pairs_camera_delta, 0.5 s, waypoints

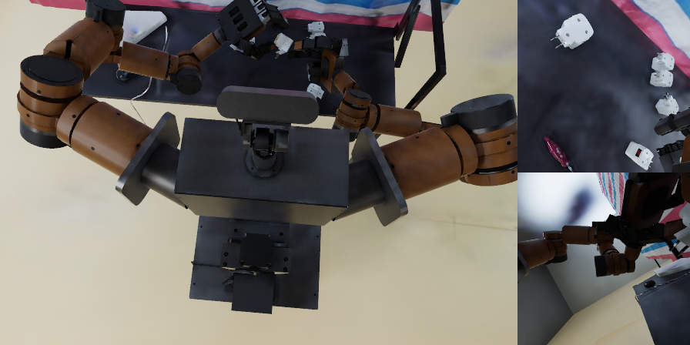R 122 -409 1240, -97 -16 -17, 17 1 -99, 69, tips -95 -70 153, -116 -141 156, -92 -160 152, -37 -90 43, -19 -109 36. L 58 -450 1228, 58 19 79, 43 -90 -11, 32, tips -94 76 147, -102 122 147, -66 124 145, -36 90 44, -19 109 34. Camera 1281, 1 -27 -96

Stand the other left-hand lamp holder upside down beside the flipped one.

R: position x=-21 y=-3 z=+2 rotation rx=+3.0 ry=-0.2 rz=+0.1 grip=-1 thumb thumb_x=+1 thumb_y=+0 thumb_z=+0 index index_x=+0 index_y=+0 index_z=+0 middle middle_x=+0 middle_y=+0 middle_z=+0 ring ring_x=+0 ring_y=+0 ring_z=+0 little little_x=+0 little_y=+0 little_z=-1 | L: position x=+0 y=+0 z=+0 grip=-1 thumb thumb_x=-1 thumb_y=+0 thumb_z=+0 index index_x=-1 index_y=+1 index_z=+0 middle middle_x=-1 middle_y=+1 middle_z=+0 ring ring_x=+0 ring_y=+0 ring_z=-1 little little_x=+0 little_y=+0 little_z=+0
